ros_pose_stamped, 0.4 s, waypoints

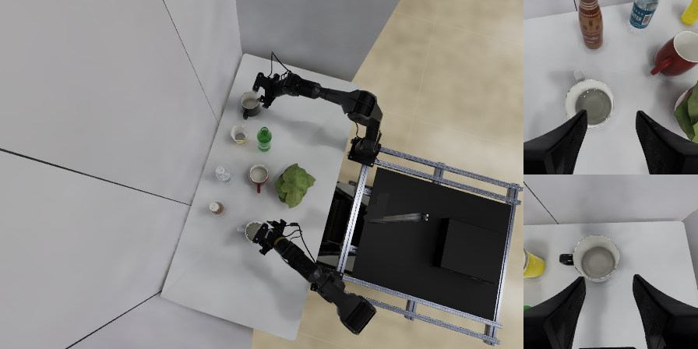R 497 -350 154, 56 -6 -83, -3 -100 6, 56. L 307 180 150, 50 -22 -84, -29 -95 7, 55. Camera 313 180 1351, 6 -17 -98, -95 -32 -1
right_pose: {position: {x: 0.4968, y: -0.3501, z: 0.1543}, orientation: {x: 0.956, y: -0.004, z: 0.291, w: 0.033}}
right_gripper: {position: 0.0557}
left_pose: {position: {x: 0.3065, y: 0.1797, z: 0.1504}, orientation: {x: 0.950, y: -0.130, z: 0.274, w: 0.076}}
left_gripper: {position: 0.0554}

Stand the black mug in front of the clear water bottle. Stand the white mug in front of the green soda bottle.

right_pose: {position: {x: 0.5193, y: -0.3598, z: 0.1506}, orientation: {x: 0.958, y: -0.009, z: 0.284, w: 0.040}}
right_gripper: {position: 0.0545}
left_gripper: {position: 0.0550}
